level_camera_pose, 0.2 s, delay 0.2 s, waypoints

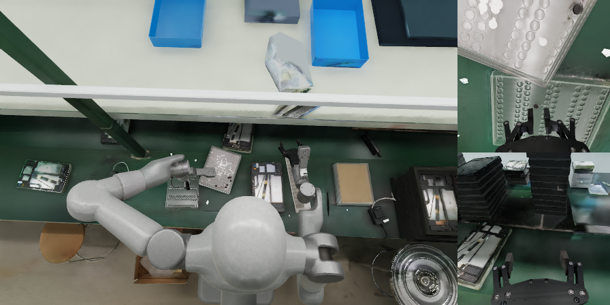R 277 1084 388, -11 29 95, 99 -1 12, 71. L -212 1233 240, -1 100 -1, 15 -1 -99, 16. Camera 1282, -1 95 30, 100 1 0
R569771347489529595599499512071 L447808310499600499515499401016

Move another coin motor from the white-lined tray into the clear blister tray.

L472801312500600500508500400015
